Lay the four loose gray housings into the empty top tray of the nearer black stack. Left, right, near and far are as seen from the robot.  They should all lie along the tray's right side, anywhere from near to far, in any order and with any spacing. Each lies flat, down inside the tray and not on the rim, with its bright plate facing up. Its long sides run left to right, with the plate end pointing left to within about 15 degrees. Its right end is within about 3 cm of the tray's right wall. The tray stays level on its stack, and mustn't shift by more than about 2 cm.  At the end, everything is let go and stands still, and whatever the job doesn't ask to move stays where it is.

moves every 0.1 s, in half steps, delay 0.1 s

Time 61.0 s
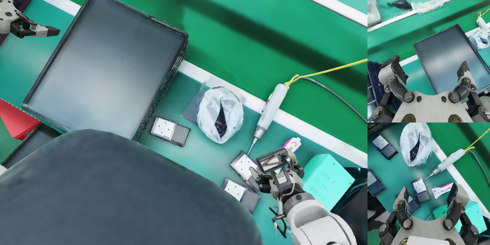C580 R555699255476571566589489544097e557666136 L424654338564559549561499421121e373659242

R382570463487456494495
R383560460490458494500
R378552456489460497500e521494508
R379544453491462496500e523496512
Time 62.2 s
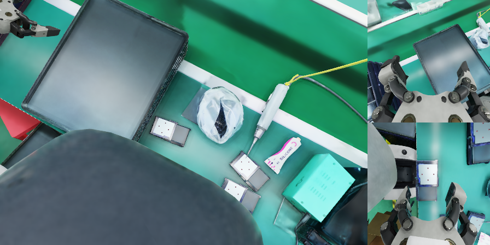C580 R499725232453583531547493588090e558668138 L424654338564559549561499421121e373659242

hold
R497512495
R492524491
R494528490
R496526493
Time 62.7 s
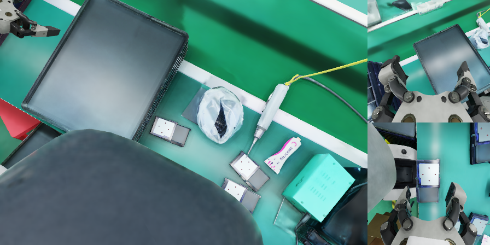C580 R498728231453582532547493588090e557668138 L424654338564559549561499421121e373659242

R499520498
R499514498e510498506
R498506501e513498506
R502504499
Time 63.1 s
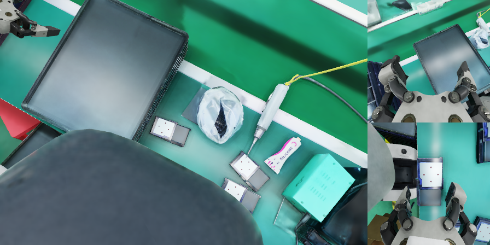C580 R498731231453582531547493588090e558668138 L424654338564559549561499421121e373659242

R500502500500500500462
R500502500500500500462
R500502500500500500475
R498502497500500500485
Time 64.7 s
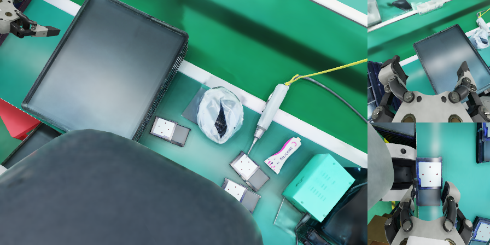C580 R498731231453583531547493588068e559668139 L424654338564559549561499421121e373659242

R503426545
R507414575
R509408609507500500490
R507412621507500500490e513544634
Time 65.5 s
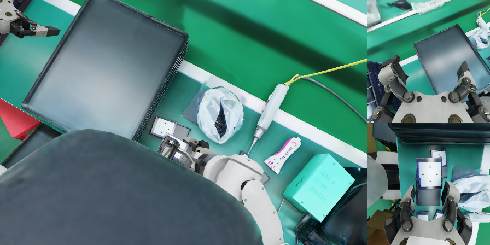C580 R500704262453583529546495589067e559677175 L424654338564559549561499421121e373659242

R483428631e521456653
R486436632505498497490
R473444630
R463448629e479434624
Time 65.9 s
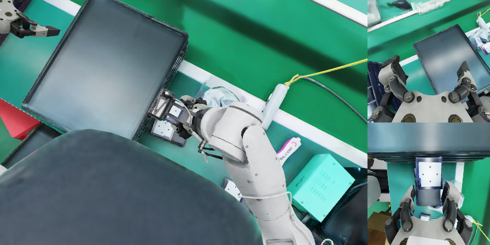C580 R497692287453583530546494589067e559671204 L424654338564559549561499421121e373659242

R456462629e479422617
R462472632503498498490
R456486629
R449494626
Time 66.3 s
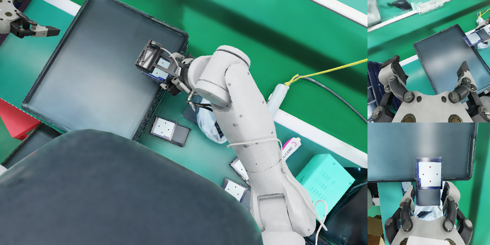C580 R489687314452583530545494589067e552657226 L424654338564559549561499421121e373659242

R452510608e430410577
R458520593e425406566
R479530562
R484532533
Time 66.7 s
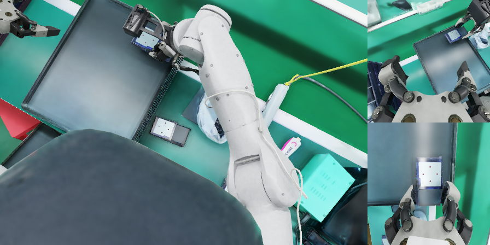C580 R481691335452582531545493589067e539642240 L424654338564559549561499421121e373659242

R488518512
R495504503
R496494500
R496496500
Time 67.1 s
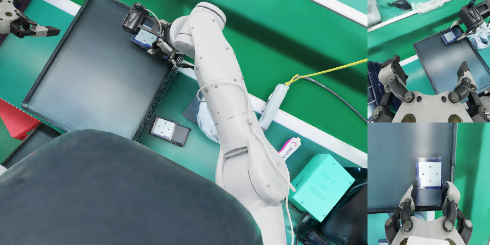C580 R480694337452583530545493589067e534639242 L424654338564559549561499421121e373659242

R497496502
hold
R498496501
R497496499
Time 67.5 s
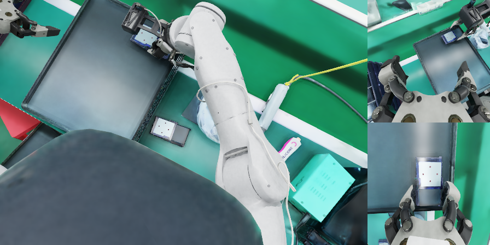C580 R480694337452582530545493589067e534639242 L424654338564559549561499421121e373659242

hold
hold
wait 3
R504508502500498500490
R506516506
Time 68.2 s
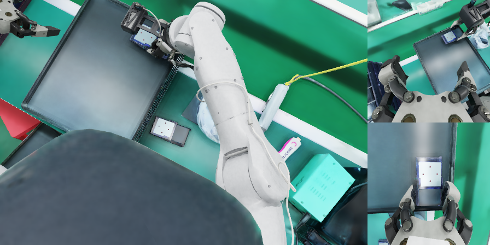C580 R480694337452582530545493589067e534639242 L424654338564559549561499421121e373659242

R505520504
R497518499
R495512499
R496510498e500490504
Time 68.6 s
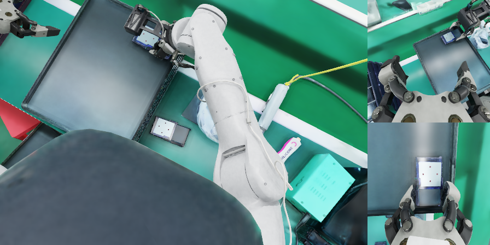C580 R481697338452582530545493589067e533638242 L424654338564559549561499421121e373659242

R497506499e502488503
R505506501
R507506500499500498514
R504504500499500498512
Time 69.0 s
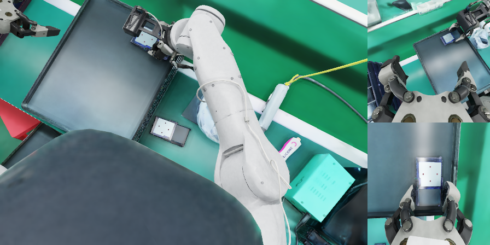C580 R480698338451582530544493590068e533637243 L424654338564559549561499421121e373659242

R504504500499500498508
hold
hold
hold
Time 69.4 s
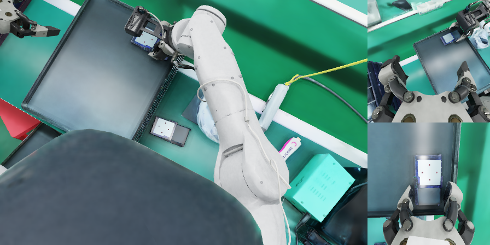C580 R481699338452582530544494590077e533637243 L424654338564559549561499421121e373659242

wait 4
R501474497
R503448493
R513444467503498501500
R527458440
R539488405501496502500
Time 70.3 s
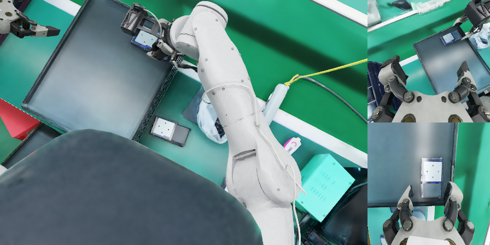C580 R481690333452583529543493590077e541640240 L424654338564559549561499421121e373659242

R545504385500494500500
R545530376498494501500e601554419
R538542377498494501500e590546413
R532566378499494498500
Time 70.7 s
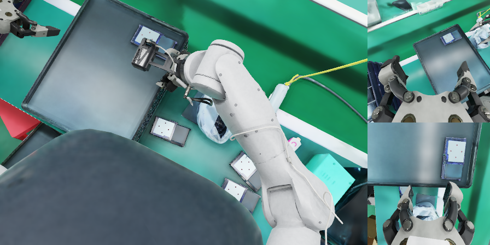C580 R488691310450582528539493592077e560652226 L424654338564559549561499421121e373659242

R523576382499494498500
R512590388497494499500
R507596395498494501500
R504598416
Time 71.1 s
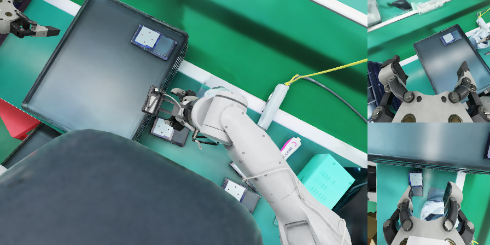C580 R491706288449582526535491593077e570660209 L424654338564559549561499421121e373659242

R502596433
R500578458
R501564474
R504534491
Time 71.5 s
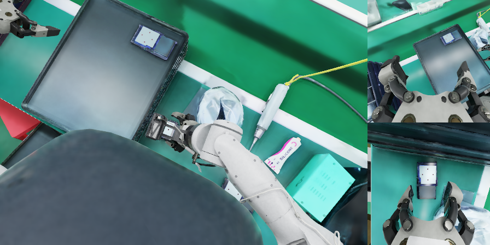C580 R491722278449582525534492594077e572665199 L424654338564559549561499421121e373659242

R503512493
hold
hold
R500512500497500499507
R500522500497500499507
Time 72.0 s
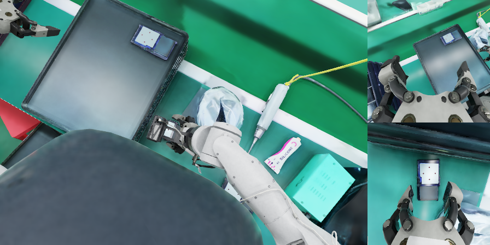C580 R492726277449583525534493594079e571666198 L424654338564559549561499421121e373659242

R497526499500500500505
R496526498
R498520497
R499514498
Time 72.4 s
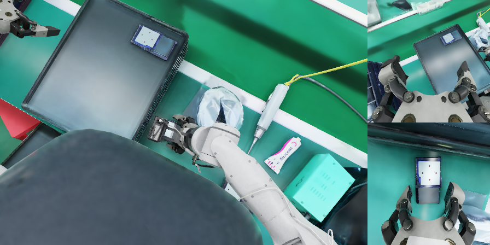C580 R492730277449583525534493594084e570667198 L424654338564559549561499421121e373659242

R499508498
R499506498
R497502499498500501467
R497502499498500501467
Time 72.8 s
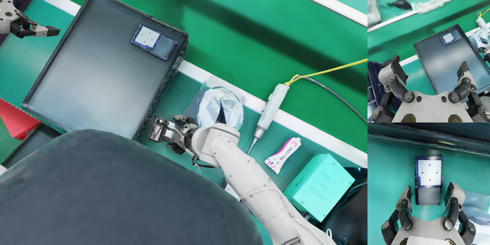C580 R492732277449583524534493594079e570667198 L424654338564559549561499421121e373659242

R499500498500500500479
R500500500500500500484
R500500500500500500484
R500500500500500500484
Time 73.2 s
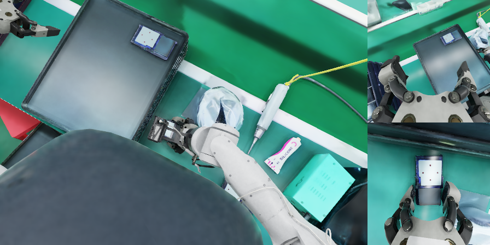C580 R491732277449583524534493594068e570667198 L424654338564559549561499421121e373659242

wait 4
R505484497
R511468491
R517440485
R522422478502502499490
R524396474502504499490
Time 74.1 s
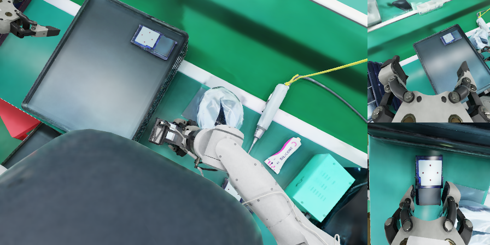C580 R493724274449583523534494594068e574665196 L424654338564559549561499421121e373659242

R528382469502506499490
R518382499504504500490
R507392524503504501490e509478530
R486406567504506500490e483482573
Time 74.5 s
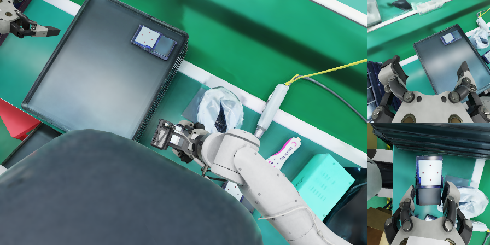C580 R498702270450583524537495593068e579660196 L424654338564559549561499421121e373659242

R464418596505506501490
R447442613
R439460620503504501490
R428480617e429458608
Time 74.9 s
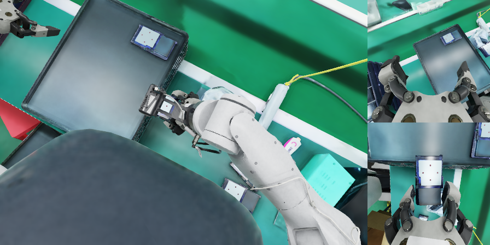C580 R491689289451583528541494591068e571656213 L424654338564559549561499421121e373659242

R421494613500504500490e421454598
R428510599
R429518584
R449526556
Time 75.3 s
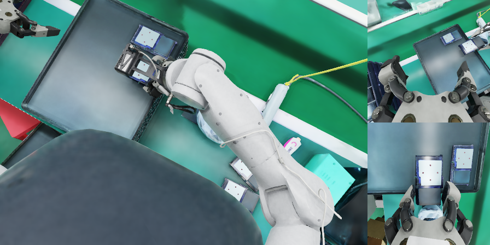C580 R477689311452583529544494590068e557649230 L424654338564559549561499421121e373659242

R465530535
R483520515
R492506502
hold
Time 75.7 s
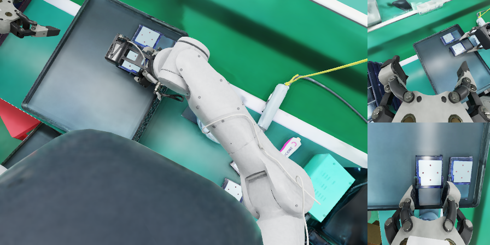C580 R472694317452583529544494590068e548648235 L424654338564559549561499421121e373659242

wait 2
R497506499
R497512499500502500490
R499518498
R499518498
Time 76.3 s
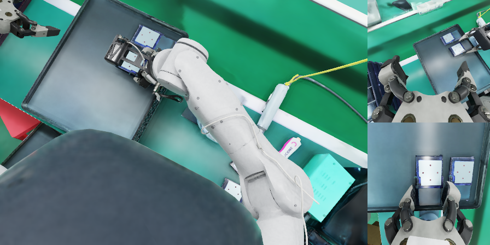C580 R471695317452583530544494589068e548648235 L424654338564559549561499421121e373659242

R502516499
R502510499
R502506499
R500504500
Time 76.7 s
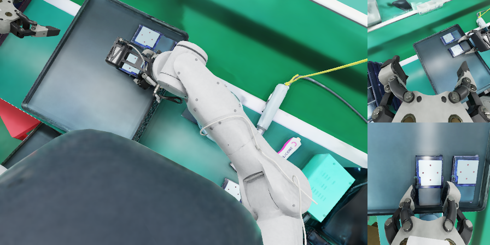C580 R471698317452583530544494589068e547649234 L424654338564559549561499421121e373659242

R503504501500500500514
R503502501500500500510
R502502499500500500507
hold
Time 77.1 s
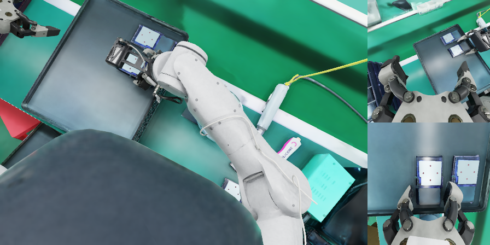C580 R471698317452583530544494589078e548649234 L424654338564559549561499421121e373659242

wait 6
R502480499
R504460495
R521456476499500498500
R538468454498500497500
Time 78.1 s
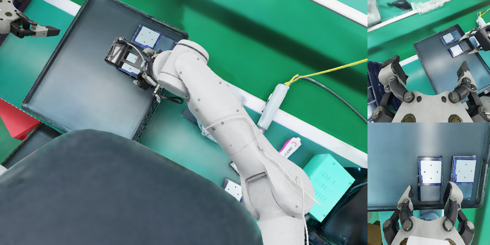C580 R472694315452583529544494590078e550649233 L424654338564559549561499421121e373659242

R558484430497500495500
R570494414496500493500
R578508404493502492500
R579514399493502492500
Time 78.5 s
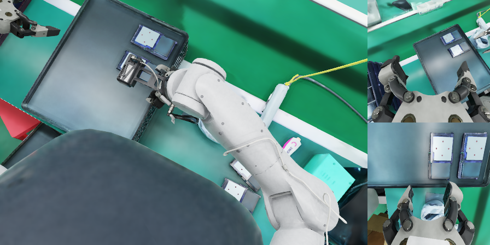C580 R483691300456586526544495590078e563651226 L424654338564559549561499421121e373659242

R581524398493500492500e589490426
R579532399493500492500e587478423
R584542403494500490500
R580546403494500490500
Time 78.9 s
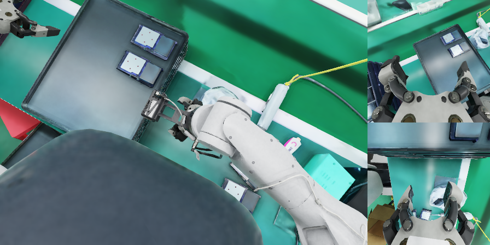C580 R498696279461589522543497590078e579650210 L424654338564559549561499421121e373659242

R576550401492502491500
R573552400490502492500
R575554399491502493500e546472401
R576554401493502492500e540466395
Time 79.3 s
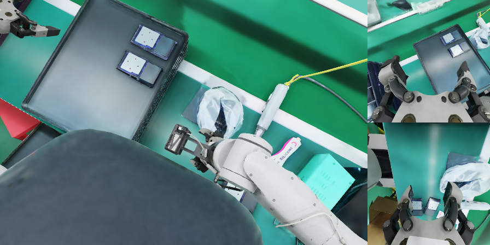C580 R513706260466592518543498590078e589648191 L424654338564559549561499421121e373659242

R578554400492502491500
R573554400491502493500
R567554409492500495500
R560556417494502494500
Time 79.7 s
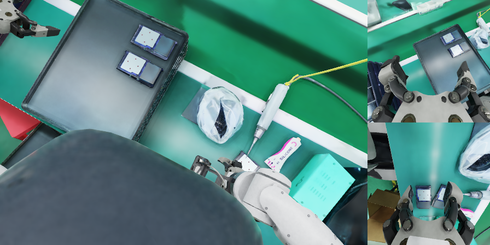C580 R527716241470594515543499590078e595642172 L424654338564559549561499421121e373659242

R539552444
R522548463
R511528484
R505510492
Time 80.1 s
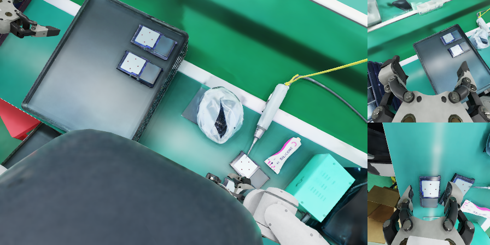C580 R534726231472595514544500590078e595638162 L424654338564559549561499421121e373659242

hold
hold
R501512506501502502500
R503524510501504502500
R503528505
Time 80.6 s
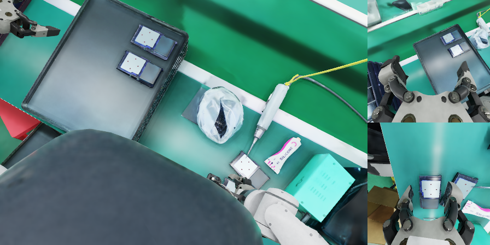C580 R535728232472595514545500589078e595638162 L424654338564559549561499421121e373659242

R498526501
R498520501
R498514501
R498508501
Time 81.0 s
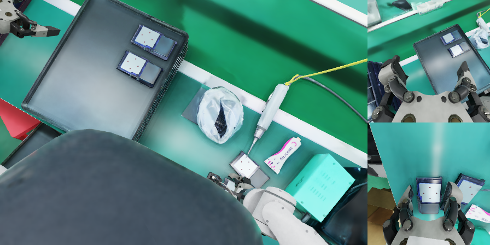C580 R535732232472595514546500589078e594640163 L424654338564559549561499421121e373659242

R498504501
R498502501500500500474
R498502501500500500474
R498502501500500500484
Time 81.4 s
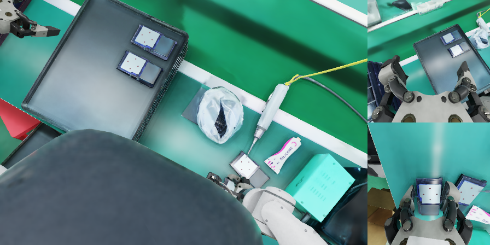C580 R535733232472595514546500589067e594640163 L424654338564559549561499421121e373659242

R499500503500500500486
R499500503500500500486
R499502503500500500486
R499502503
R499500503
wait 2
R498484501
R496466500
R479442520
R463430536
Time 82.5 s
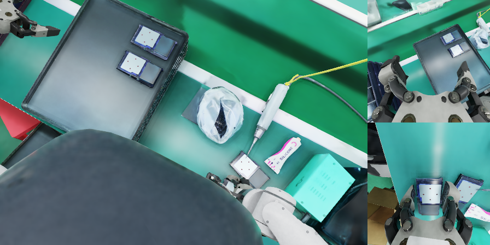C580 R534729232472595513546502589067e594640164 L424654338564559549561499421121e373659242

R433424563
R416424578
R404426585504496502490
R401430584504496502490
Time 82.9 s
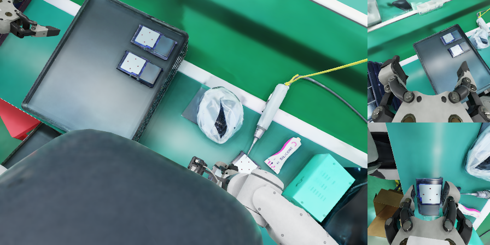C580 R522715243473595512547502588067e592645178 L424654338564559549561499421121e373659242

R402432586
R400432586504496502490
R400436586
R399440584e435472632
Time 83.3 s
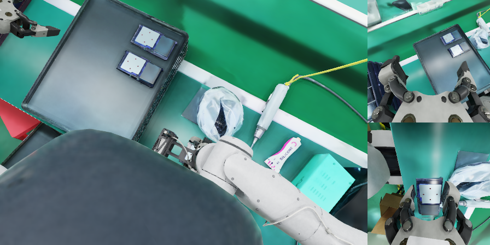C580 R503703259472595512546502589067e583650203 L424654338564559549561499421121e373659242

R397446585e429456626
R401452587503496498490
R395464586
R390472584
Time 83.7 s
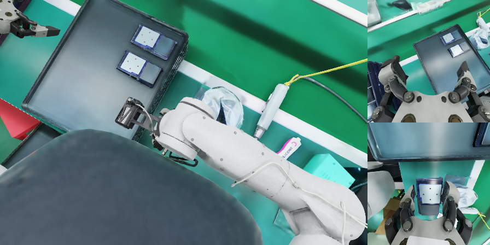C580 R483694276472595513546501589067e567644227 L424654338564559549561499421121e373659242

R391482583e396450576
R391488583e390442566
R407498579
R411506569
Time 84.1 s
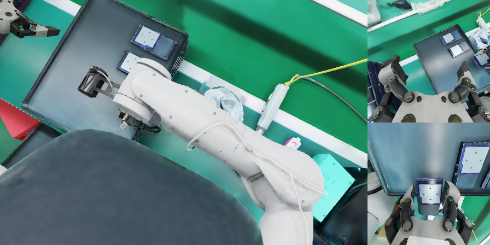C580 R463691293471595513545502589067e546637240 L424654338564559549561499421121e373659242

R434514549
R453520530e442474512
R478514513e474480506
R497502507
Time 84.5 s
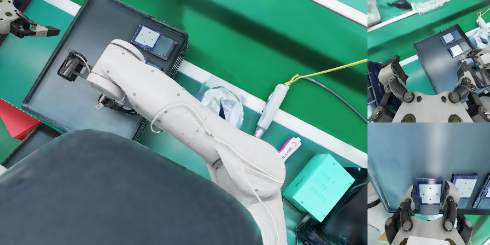C580 R451695302471595513545502589067e530633244 L424654338564559549561499421121e373659242

hold
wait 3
R500506500
R500514500
R499520498
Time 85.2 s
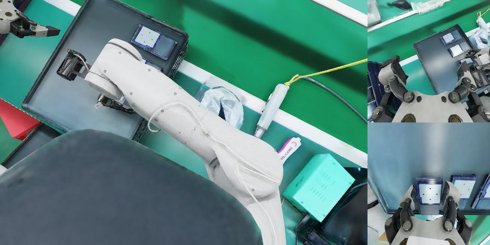C580 R451695303472595513545501589067e529632244 L424654338564559549561499421121e373659242

R499520498
R499514498
R497510499e501490502
R497506499e502488503
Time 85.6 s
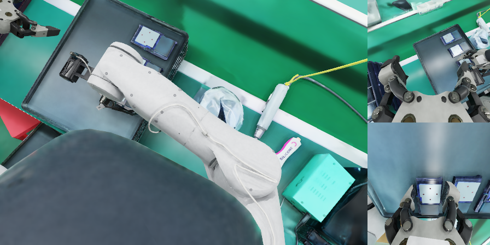C580 R450699302472595513545501589067e529633244 L424654338564559549561499421121e373659242

R504504502
R501502502500500500514
R500500500500500500512
R500500500500500500509
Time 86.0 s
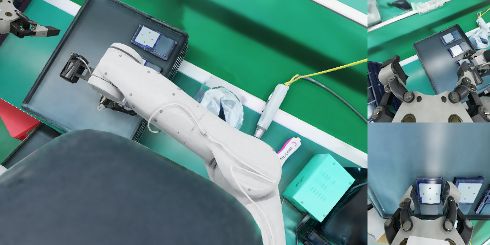C580 R451699302472595513545501589073e529632244 L424654338564559549561499421121e373659242

hold
hold
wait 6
R503480498
R509460495
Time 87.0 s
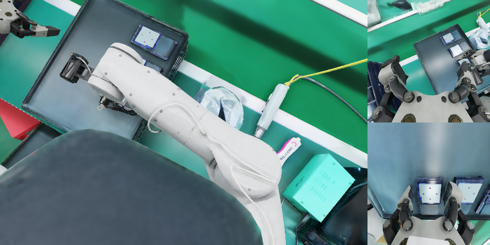C580 R451699302472595513544501590078e530632244 L424654338564559549561499421121e373659242

R538460482501504502500
R565474468501506502500
R598488453500508500500
R615492443500508500500e629490467
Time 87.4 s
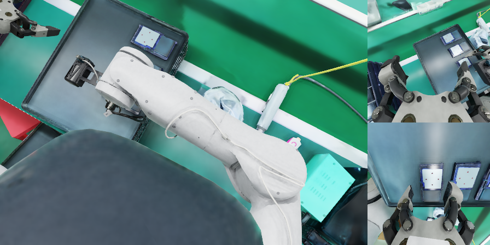C580 R459692296471595514547501588078e542630243 L424654338564559549561499421121e373659242

R625500437500510500500e635486452
R634504439501510497500
R632514435501510497500
R630522436500512500500
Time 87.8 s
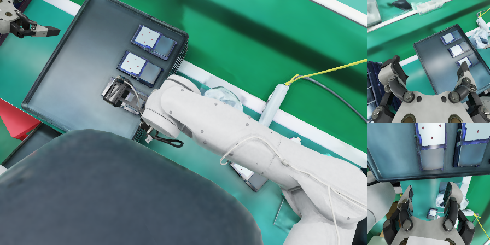C580 R482692283472595516552501586078e567629233 L424654338564559549561499421121e373659242

R627534436500514500500
R625542437499516498500
R622548434497514499500
R621552437497514499500
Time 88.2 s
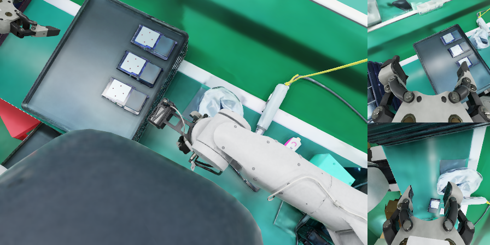C580 R507699271474595519559500581078e586630214 L424654338564559549561499421121e373659242

R623554436497514499500
R622556434499514498500
R622558434499514498500e530504368
R618558432497514499500e516502371
